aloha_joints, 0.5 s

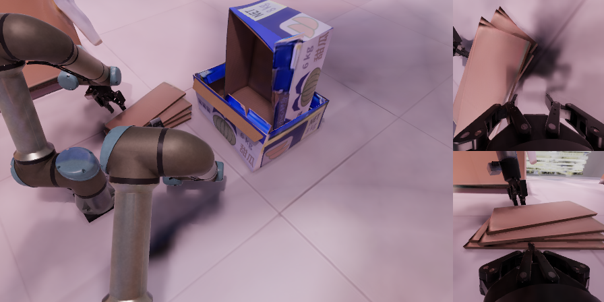R joints 137 -39 98 -195 -58 -207, 313 439 25, 2 81 -59, 100 -2 1, 0. L joints 139 -73 123 -138 -109 11, 271 684 28, 21 -25 -95, -59 74 -32, 68. Camera -6 -471 1009, 40 50 -76, 78 -62 0
[2.418, -1.266, 2.141, -2.400, -1.907, 0.201, 0.78, 2.388, -0.683, 1.719, -3.403, -1.005, -3.619, 0.00]

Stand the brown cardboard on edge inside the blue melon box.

[2.461, -1.270, 2.149, -2.406, -2.004, 0.252, 0.78, 2.388, -0.683, 1.719, -3.403, -1.005, -3.619, 0.00]
